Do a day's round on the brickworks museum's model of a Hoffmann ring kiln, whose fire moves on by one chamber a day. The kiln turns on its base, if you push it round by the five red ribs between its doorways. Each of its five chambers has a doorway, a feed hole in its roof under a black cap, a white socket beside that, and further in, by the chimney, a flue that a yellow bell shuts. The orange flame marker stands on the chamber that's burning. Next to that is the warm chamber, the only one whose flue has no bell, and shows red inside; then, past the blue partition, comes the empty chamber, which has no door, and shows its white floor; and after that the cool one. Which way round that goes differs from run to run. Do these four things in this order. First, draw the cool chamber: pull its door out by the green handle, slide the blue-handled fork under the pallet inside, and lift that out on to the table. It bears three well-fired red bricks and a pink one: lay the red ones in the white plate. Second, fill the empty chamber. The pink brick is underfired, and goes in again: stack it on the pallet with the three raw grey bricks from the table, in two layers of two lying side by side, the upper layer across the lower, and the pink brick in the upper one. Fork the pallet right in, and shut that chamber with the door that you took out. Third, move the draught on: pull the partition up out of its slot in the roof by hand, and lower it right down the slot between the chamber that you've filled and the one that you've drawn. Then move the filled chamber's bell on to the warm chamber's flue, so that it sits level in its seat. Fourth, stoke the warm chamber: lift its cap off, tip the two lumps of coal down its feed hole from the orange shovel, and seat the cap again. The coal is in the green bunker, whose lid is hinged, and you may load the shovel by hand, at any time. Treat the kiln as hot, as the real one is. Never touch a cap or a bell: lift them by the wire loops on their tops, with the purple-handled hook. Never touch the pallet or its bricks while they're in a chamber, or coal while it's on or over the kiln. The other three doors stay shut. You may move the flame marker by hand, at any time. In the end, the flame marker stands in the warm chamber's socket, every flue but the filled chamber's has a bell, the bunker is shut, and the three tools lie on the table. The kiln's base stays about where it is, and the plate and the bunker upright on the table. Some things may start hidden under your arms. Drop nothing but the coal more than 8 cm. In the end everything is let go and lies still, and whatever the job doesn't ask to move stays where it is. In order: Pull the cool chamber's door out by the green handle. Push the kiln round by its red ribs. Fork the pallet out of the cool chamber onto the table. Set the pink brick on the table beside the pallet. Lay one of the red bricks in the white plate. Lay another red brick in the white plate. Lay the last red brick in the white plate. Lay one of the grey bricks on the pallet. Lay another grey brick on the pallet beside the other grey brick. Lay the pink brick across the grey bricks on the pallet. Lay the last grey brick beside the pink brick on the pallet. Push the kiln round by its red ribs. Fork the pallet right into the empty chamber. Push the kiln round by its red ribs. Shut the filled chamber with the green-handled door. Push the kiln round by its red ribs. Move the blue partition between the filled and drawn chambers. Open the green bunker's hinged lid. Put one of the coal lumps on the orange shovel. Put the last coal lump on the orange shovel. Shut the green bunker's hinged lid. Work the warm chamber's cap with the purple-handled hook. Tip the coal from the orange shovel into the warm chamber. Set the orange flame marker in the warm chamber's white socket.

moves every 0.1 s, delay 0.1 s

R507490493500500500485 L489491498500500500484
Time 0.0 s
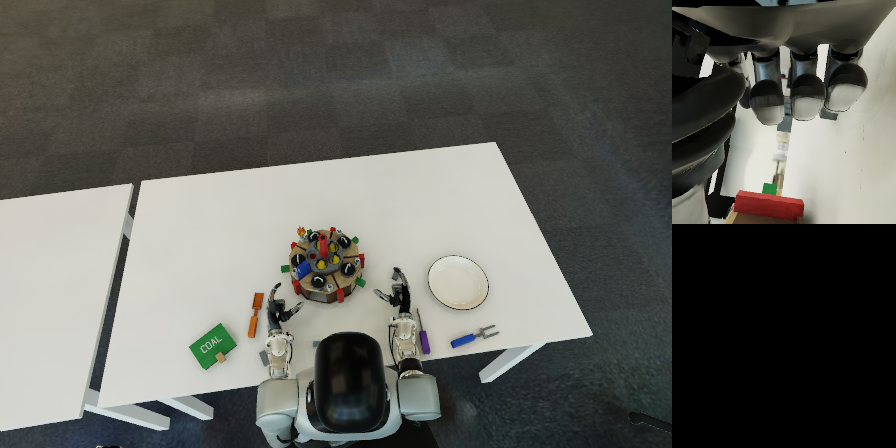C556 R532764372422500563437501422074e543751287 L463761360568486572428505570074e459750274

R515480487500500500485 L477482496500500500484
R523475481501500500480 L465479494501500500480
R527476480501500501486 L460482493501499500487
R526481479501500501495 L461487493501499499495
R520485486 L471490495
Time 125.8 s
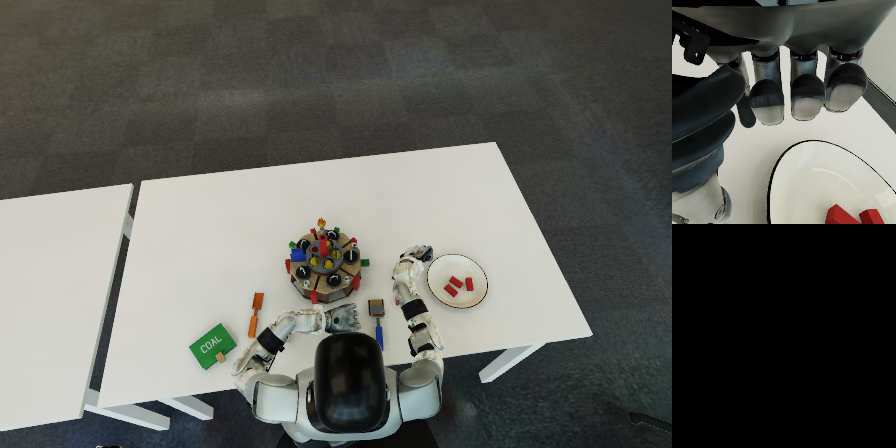C556 R556761384535594493470504405051e550733318 L499765341500598519600499503050e441737304

L492500495
L492500495
L494500496
L497500498
hold
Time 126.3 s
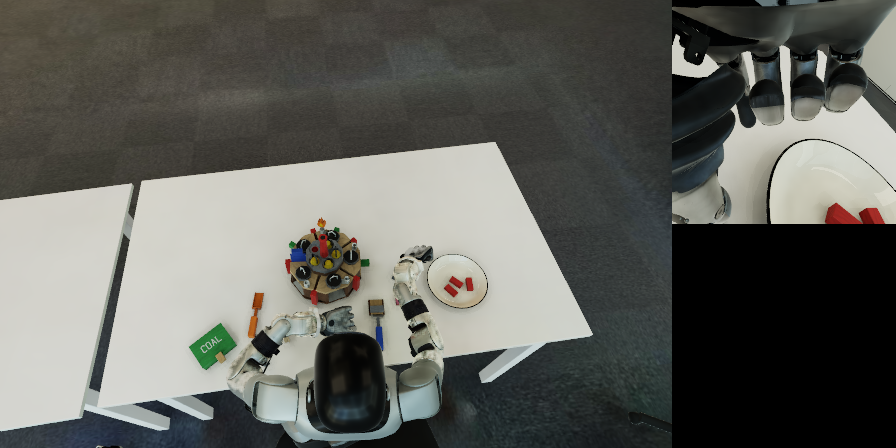C556 R556761384534594493470504405051e550733318 L497764340501598520600499502050e440737302

L498501499
L498501499
L498501499
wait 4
R488507503501504504500
R475515505501507507500
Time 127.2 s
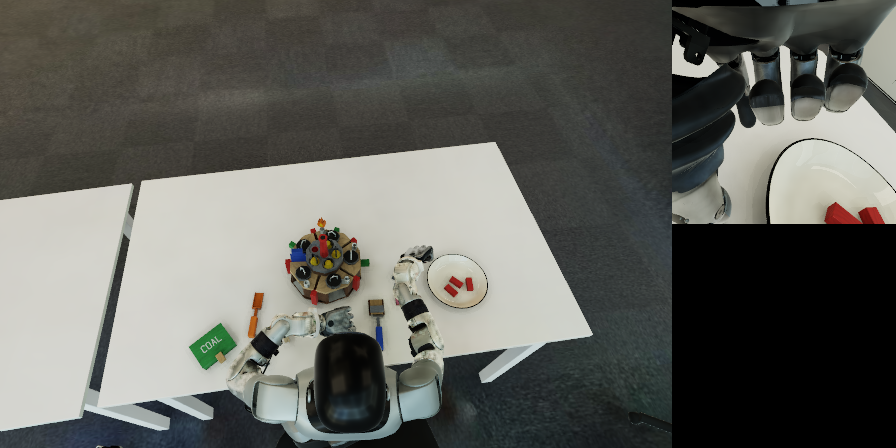C556 R555761384533594492469503405051e548733319 L496765340501598519600499503050e439737302

R473517506502508508500
R482518504502509507500
R488518503503508506500
R487517503502507506500
R490514502502506505500
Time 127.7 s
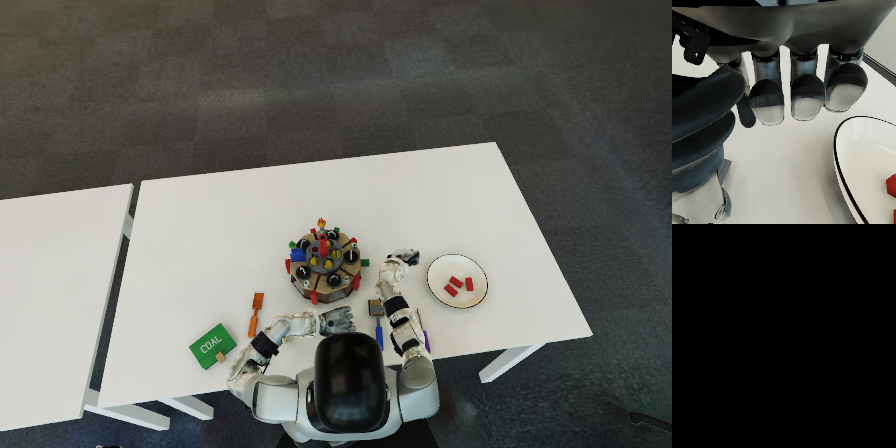C556 R544769386520598492458501409051e538732322 L496765340501598519600499503050e439737302

R493510501500503503500
R498510500500502501500
R499509500
R498510500500501501500
R498507501
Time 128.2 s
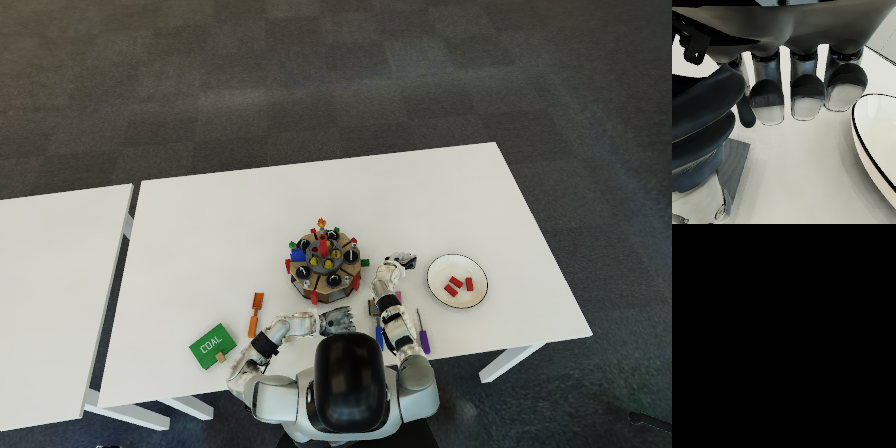C556 R543774386517598491454500411051e533730324 L496765340501598519600499503050e439737302

R499507500
R499508500
R497505501
R497504500
R498503500
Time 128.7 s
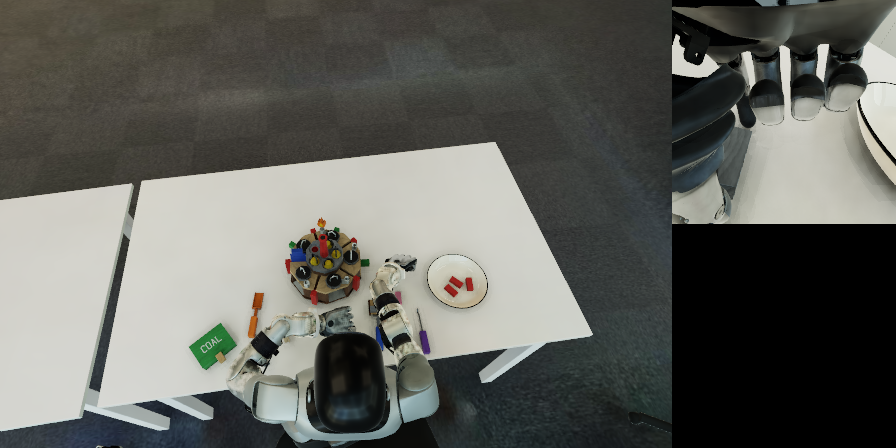C556 R544776386516598491453499412051e532728325 L496765340501598519600499503050e439737302

R497502501
R497502501
R497502500500498500460
R497502499500498500460
R497501500500498499465
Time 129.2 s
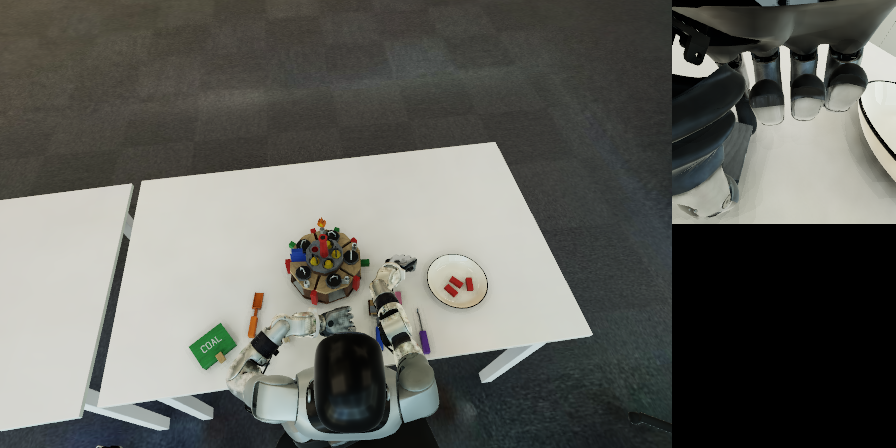C556 R544777386515599492453500412039e531728325 L496765340501598519600499503050e439737302

R497501500500498499465
R498502499499498499465
R498501500
hold
hold
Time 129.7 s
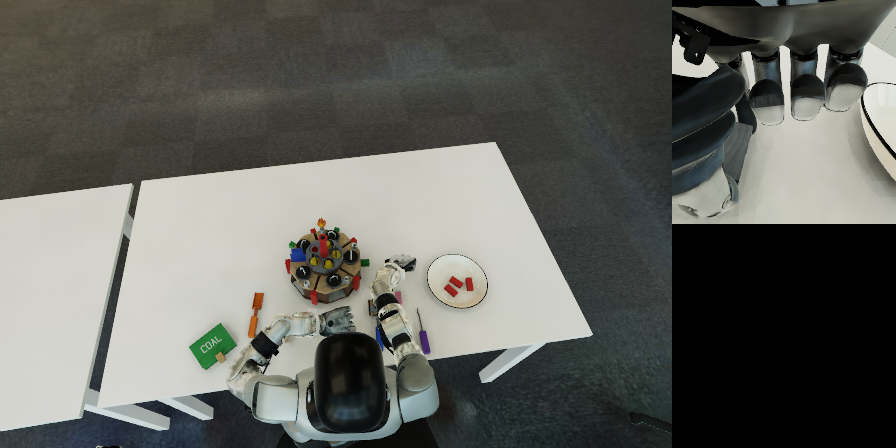C556 R543777386516598492454500411039e533730324 L496765340501598519600499503050e439737302

hold
R499490499
R499478499
R498476501502493500490
R497477504504486499490
R496483503503480499490
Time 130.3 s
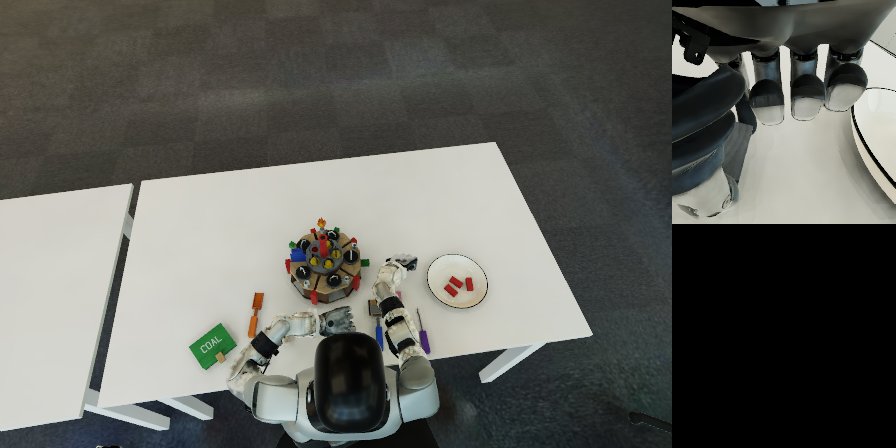C556 R544772385517598491463498407039e539734320 L496765340501598519600499503050e439737302

R491486502503477500490
R492487500503477501490
R490489498502477502490
R489488497502477502490
R489489495502477502490
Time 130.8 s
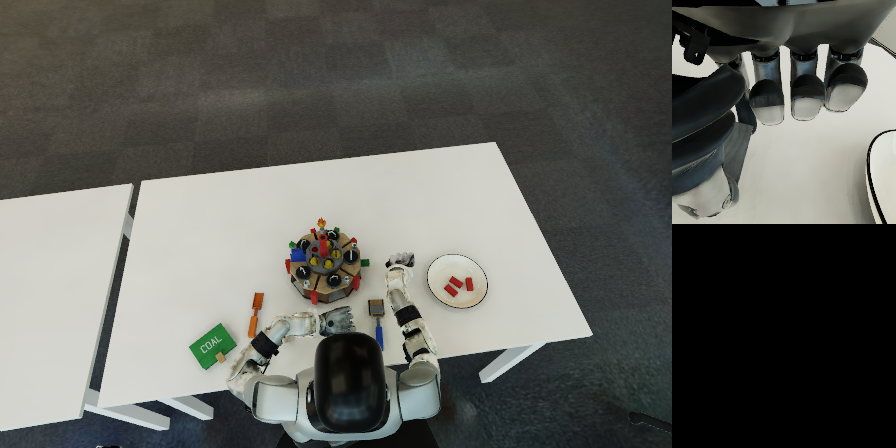C556 R542770383520598497493498400039e549737315 L496765340501598519600499503050e439737302

R489489494502477503490
R488489494502477503490
R488489493502477503490
R489489492502478503490
R488490491502478503490
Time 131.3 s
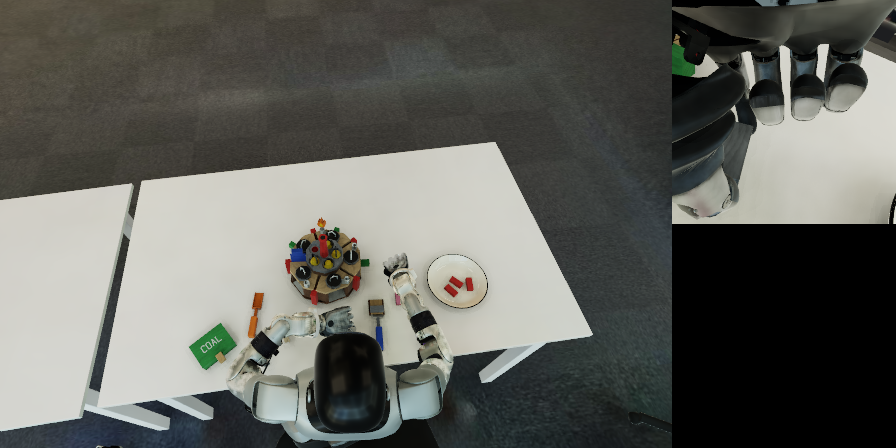C556 R537768378520598504532497405039e557736311 L496765340501598519600499503050e439737302

R488490490502478504490
R489490490502479503490
R489490490502479504490
R488490491502478504490
R490491491501478504490
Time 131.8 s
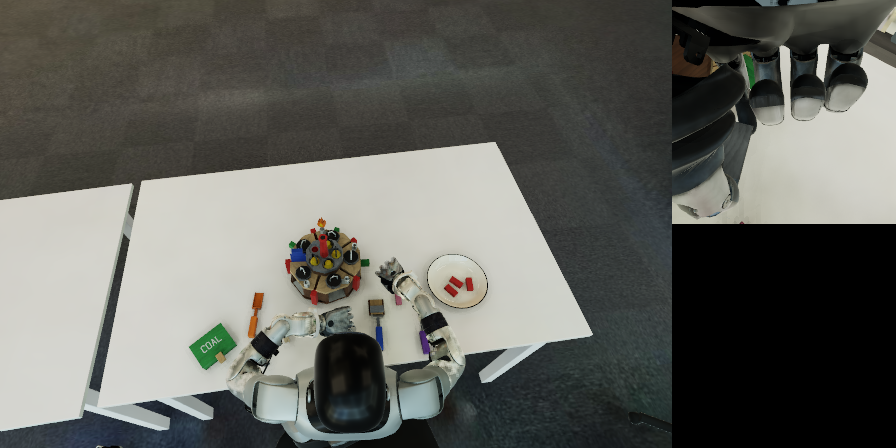C556 R533767372518598509560497420039e562733310 L496765340501598519600499503050e439737302

R489491491501479503490
R490491492501480503490
R491492492502479504490
R492492493502479504490
R493493494502480504490
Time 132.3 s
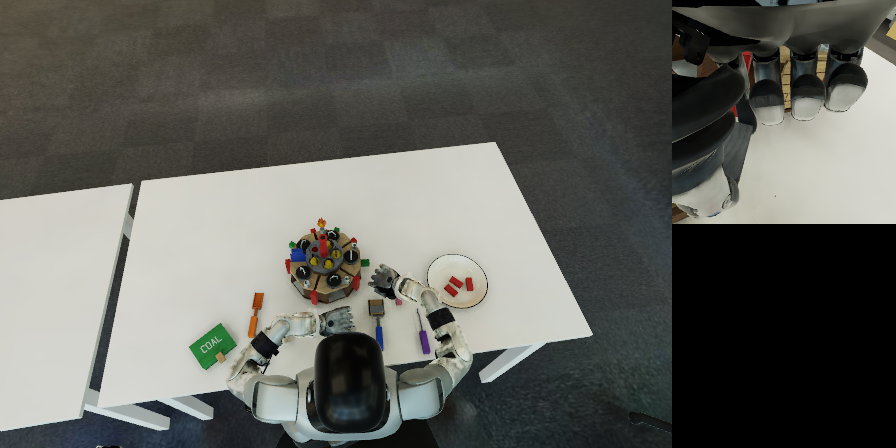C556 R528766366512598514584497446039e564729312 L496765340501598519600499503050e439737302

R494494495501480503490
R495496496501480502490
R497496498501481502490
R499496500501488503490
R499498500501488503490
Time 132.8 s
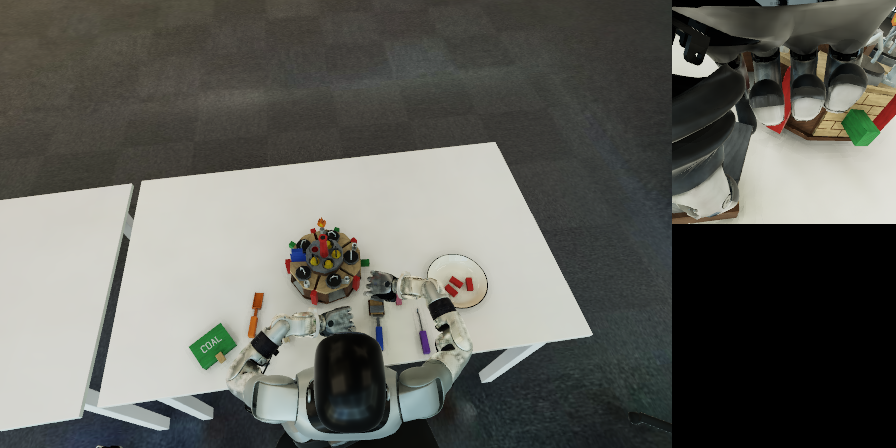C556 R525767362508598516597496475039e563724316 L496765340501598519600499503051e439737302

R497497501502484504490
R498498502502481502490
R500500502501480502490
R501500503500488502490
R502498504501496502490
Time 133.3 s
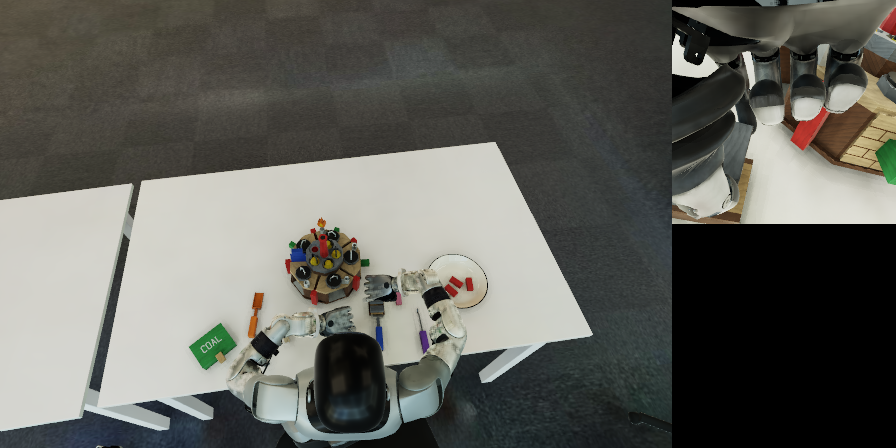C556 R524769361503598517600497504039e560720321 L496765340501598519600499503051e439737302

R501495504501501503490
R498492506502502504490
R498492506502502504490
R498491507502502504490
R498492506502502504490
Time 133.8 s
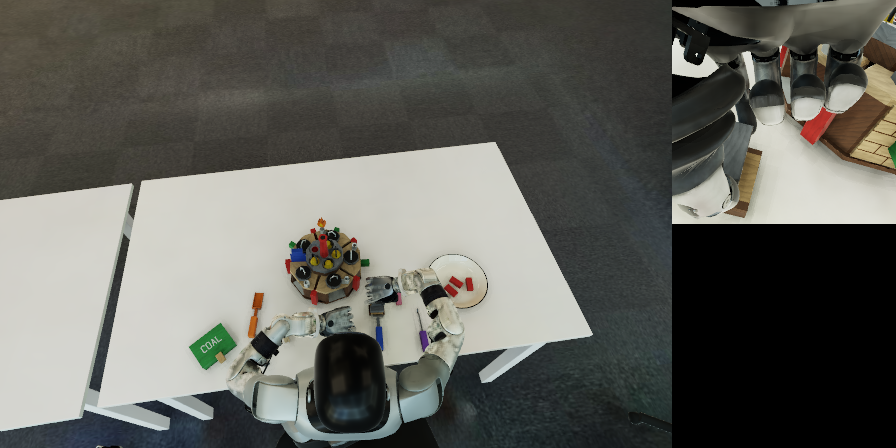C556 R525769361502599517600497504039e559720322 L496765340501598519600499503051e439737302

R498494505502502503490
R498496503
R499498501
hold
hold
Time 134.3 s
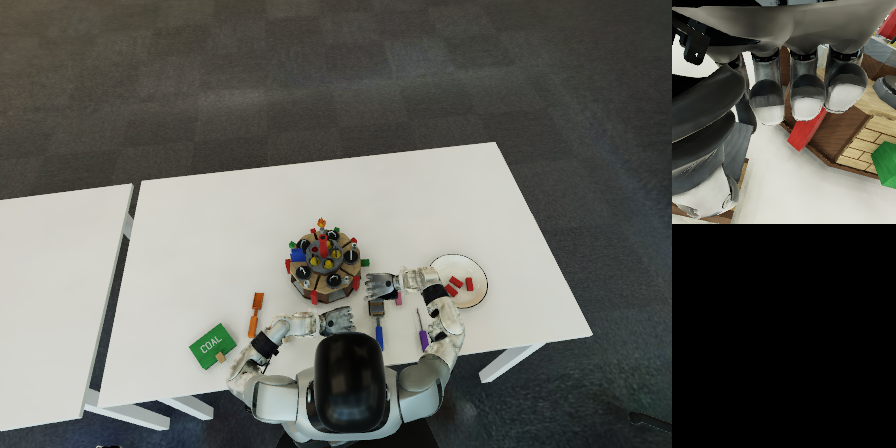C556 R524767362500598518600499502039e559719322 L496765340501598519600499503051e439737302

hold
hold
R500503499
R500506499499501501490
R500505499
R501503500
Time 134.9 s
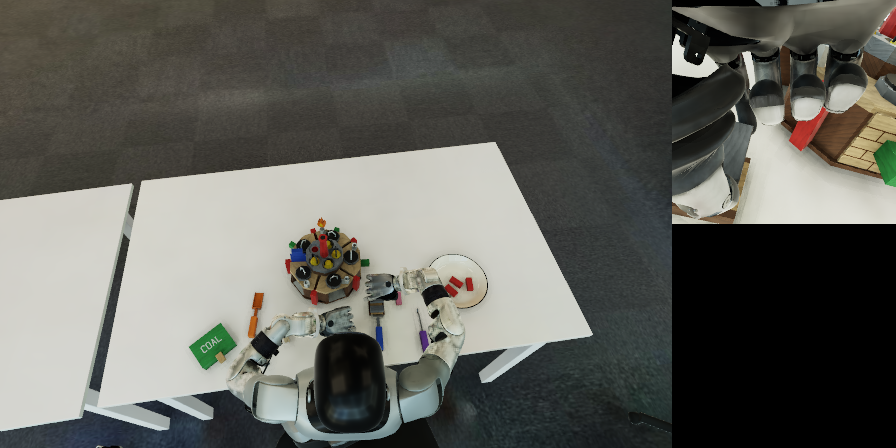C556 R524768362499598518600501501039e559720322 L496765340501598519600499503051e439737302

R501506500
R501510500
R501513500
R502513500
R502510500
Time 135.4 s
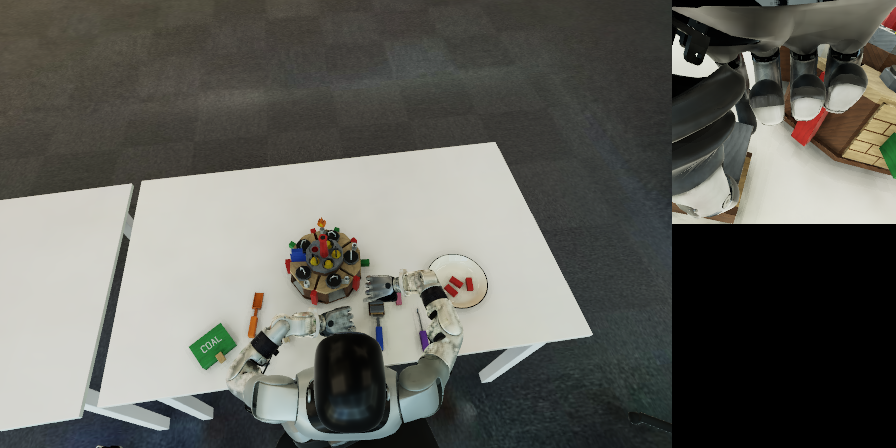C556 R524771362498598518600502501039e558721322 L496765340501598519600499503051e439737302

R502508500
R502506499e501496501
R501504499e501495501
R500503498499500499519
R500502499500500499519
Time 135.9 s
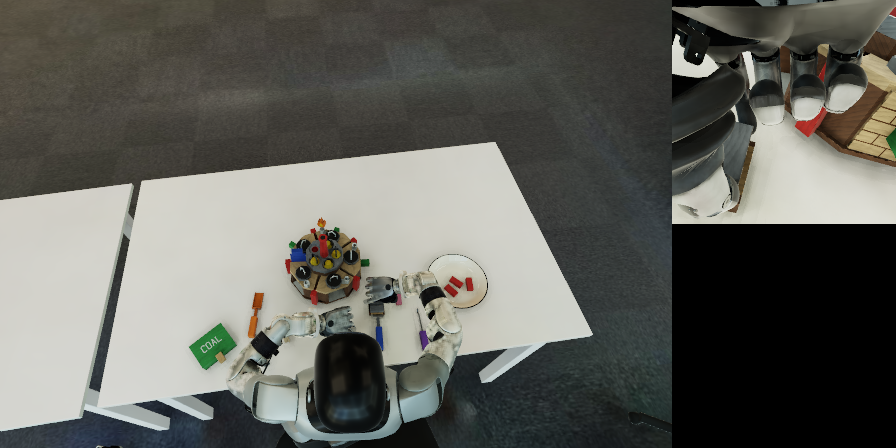C556 R524773362499598517600501501039e558720322 L496765340501598519600499503051e439737302

R501501500500500499514
hold
hold
hold
hold
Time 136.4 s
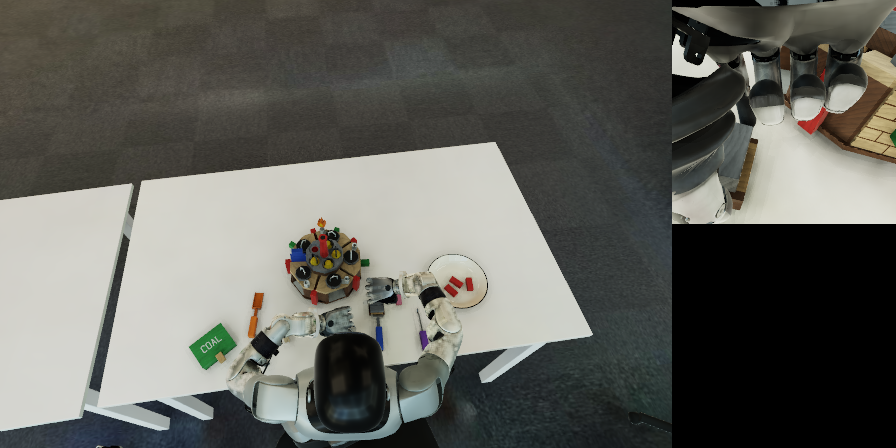C556 R525773362500598517600500501050e558720322 L496765340501598519600499503051e439737302

R499488500
R499476498
R499475497498506503500
R497480497496511506500
R500487499494517509500
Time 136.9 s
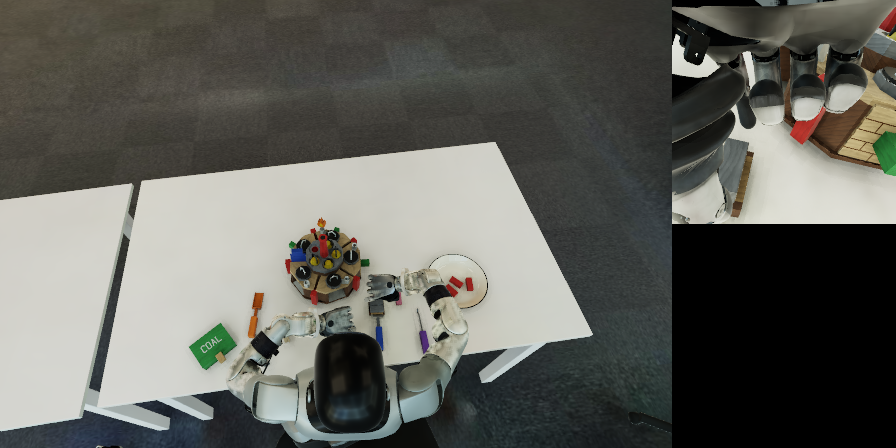C556 R525767361500599515600501494050e561719321 L496765340501598519600499503051e439737302

R503491500493519509500
R505492502493521509500
R507493503494521509500
R509492504494521509500
R510493504494521509500
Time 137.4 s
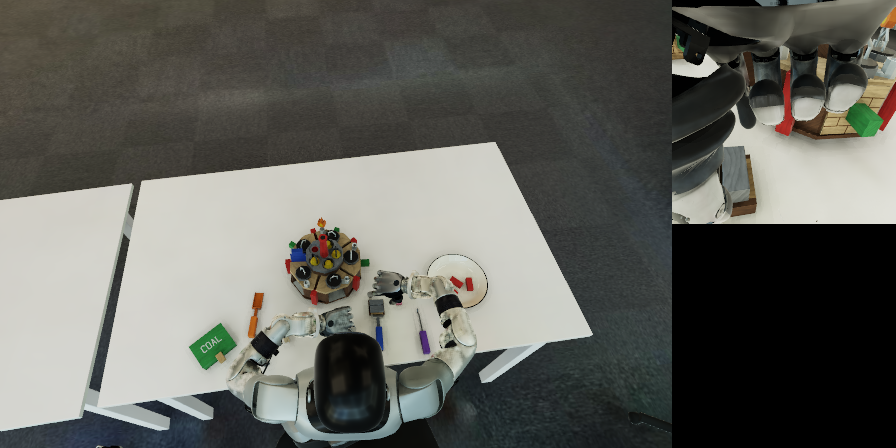C556 R529765361492600504592509461050e566722315 L496765340501598519600499503051e439737302

R512494504494521509500
R513495504494521509500
R514495505494521509500
R514496505493521509500
R515497504493521509500
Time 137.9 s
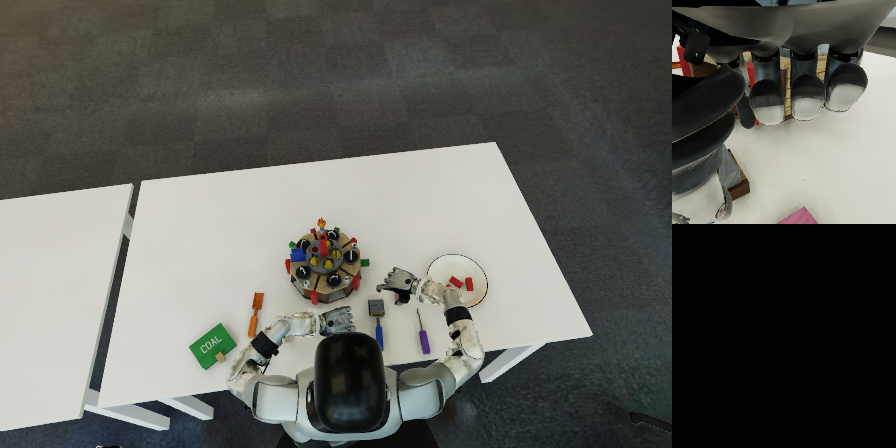C556 R535765363480598497573513433050e569725309 L496765340501598519600499503051e439737302

R515498504494521509500
R515500504494521509500
R514499505494521508500
R514500505494521508500
R513501503493521508500
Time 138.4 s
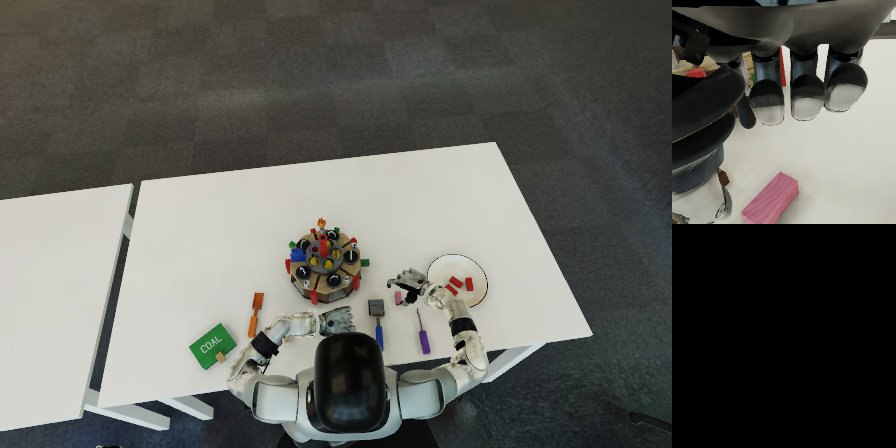C556 R540766364469595495550512414050e571727304 L496765340501598519600499503051e439737302

R512503503493522508500
R510504503494521508500
R506501503496514505500
R505502502496513505500
R504504501496514505500
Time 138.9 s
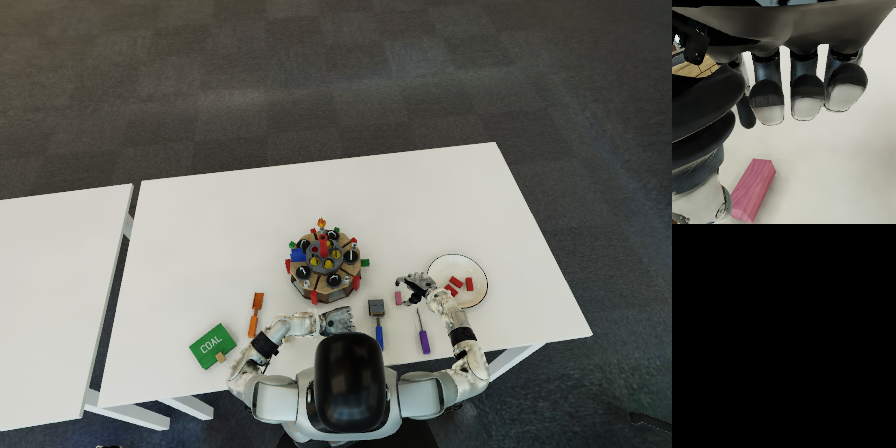C556 R544768366459591496524507403050e571730300 L496765340501598519600499503051e439737302

R504505500496513505500
R503504500496512504500
R502505500496513505500
R500506499496514505500
R501503499497509503500
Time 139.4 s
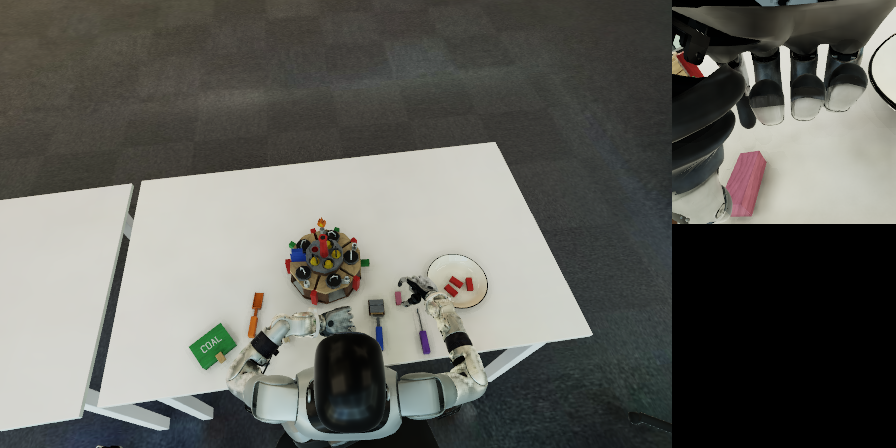C556 R545772366451587499503501400050e570732298 L496765340501598519600499503051e439737302

R502500500499504500500
hold
hold
hold
hold
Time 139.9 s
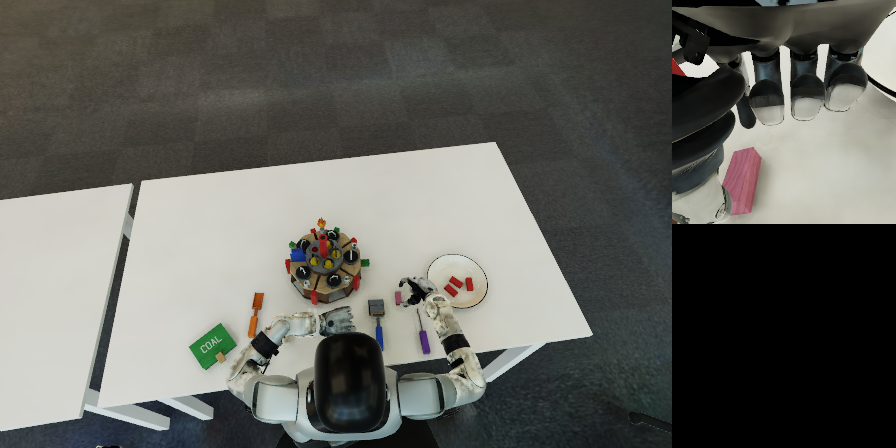C556 R545772366450587500499499400050e570733297 L496765340501598519600499503051e439737302

hold
hold
hold
hold
hold
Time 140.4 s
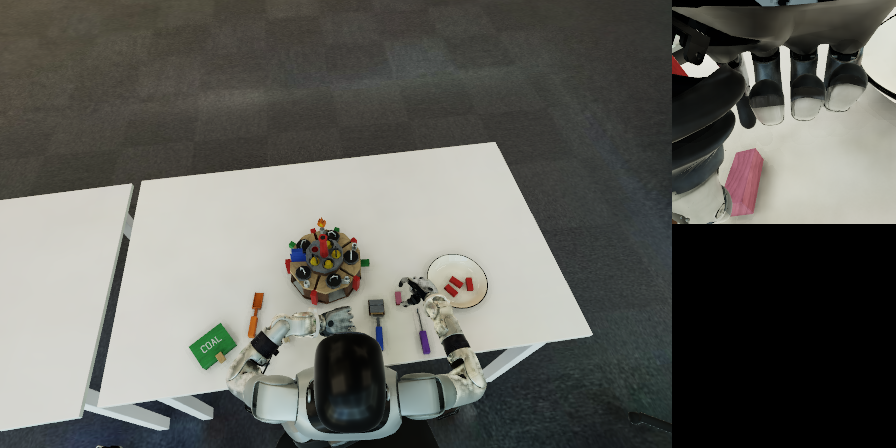C556 R545772366451587500500500400050e570734297 L496765340501598519600499503051e439737302

hold
R498505500
R497508500
R497511499500499500500
R497511499
R496510500
R496509501
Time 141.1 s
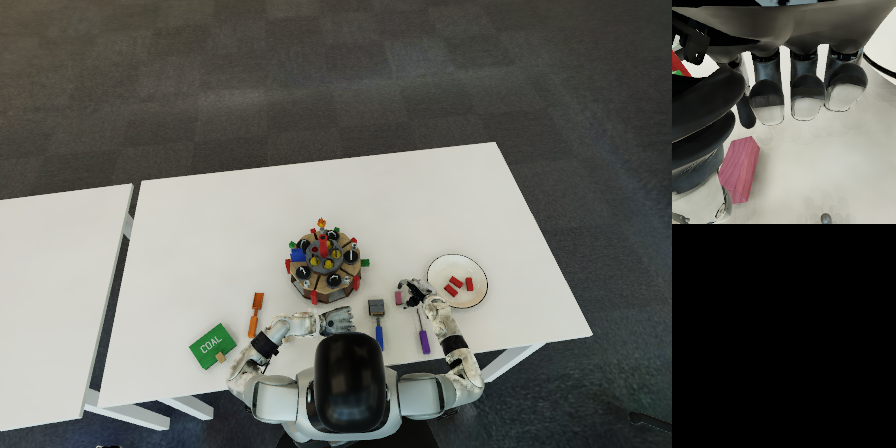C556 R544775365451587500500500400050e569734297 L496765340501598519600499503051e439737302

R496507501
R497505500
R497505500
R498504500
R498503500
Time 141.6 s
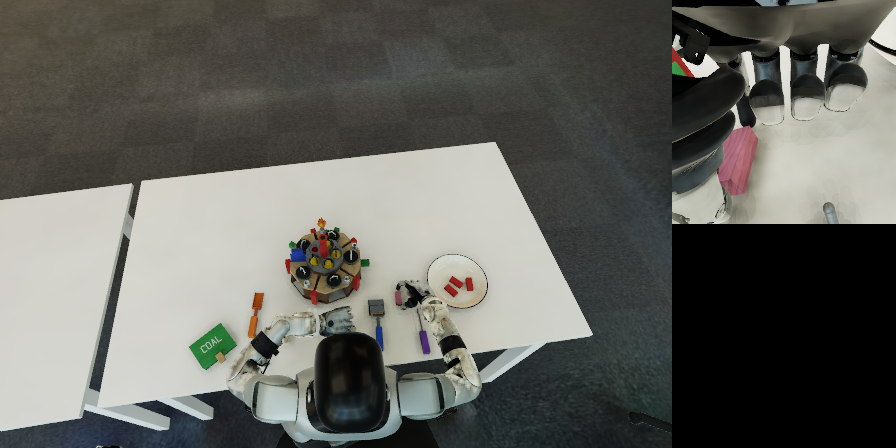C556 R544777365451587500500500400050e568735298 L496765340501598519600499503051e439737302

R498501501500500500460
R498501501500500500460
R498502500499500500465
R498502500499500501466
R499501500499500500466
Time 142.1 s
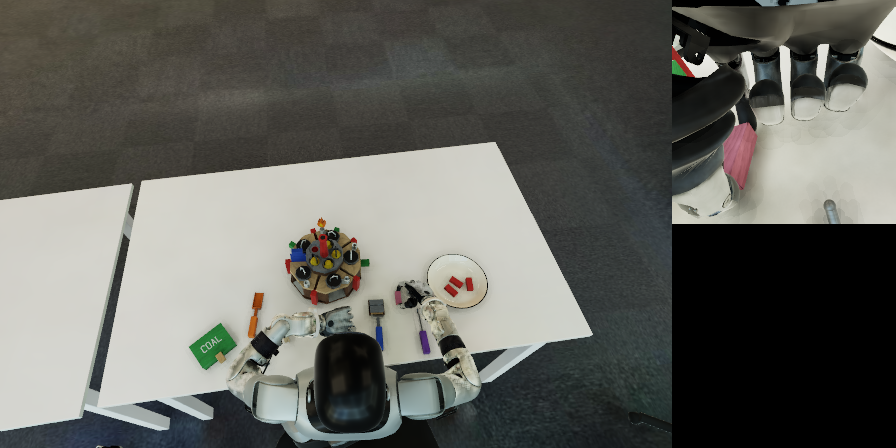C556 R543777366451587500500500400038e568735298 L496765340501598519600499503051e439737302

hold
hold
hold
hold
R499490499
R499479499
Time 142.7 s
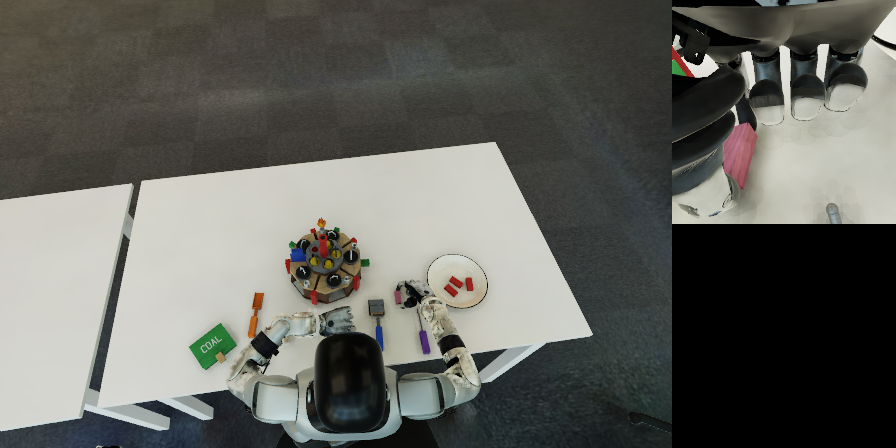C556 R543776365452588498501498400038e568735297 L496765340501598519600499503051e439737302

R484467493
R472460489502500501490
R470471490503499501490
R479484494503500501490
R487496497
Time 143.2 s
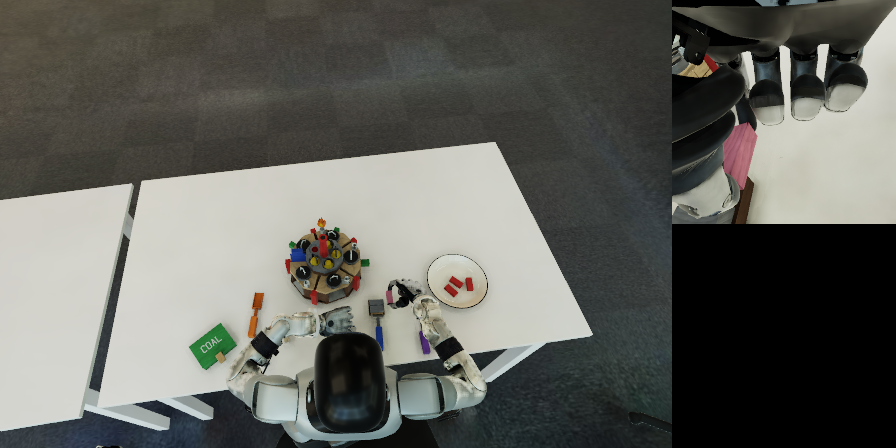C556 R534766361451587498501499400038e570734295 L496765340501598519600499503051e439737302

R489500496
R492500497
R493500497
R492500497
R492500498
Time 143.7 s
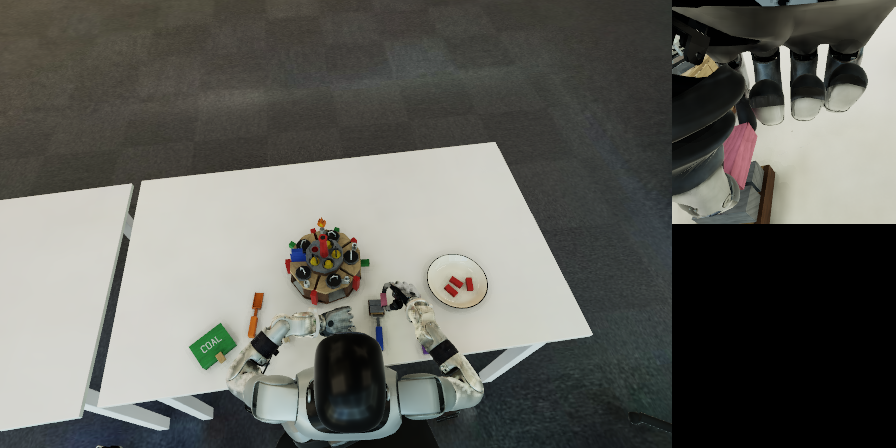C556 R530767359450587498501498400038e569736294 L496765340501598519600499503051e439737302

R494499499
R497499500
R498499500
hold
R499498501
